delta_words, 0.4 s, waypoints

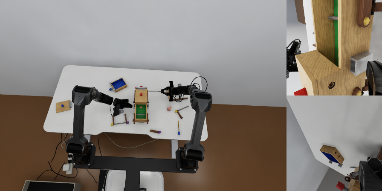R 175 1086 608, -70 63 34, 0 48 -88, 15. L -65 1103 489, 82 57 0, -57 82 2, 0. Camera 1200, 2 89 46, 100 -2 0

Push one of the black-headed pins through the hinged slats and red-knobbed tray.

R right 3 up 7 near 3 tipnear 1 tipleft 1 close 15 L right 0
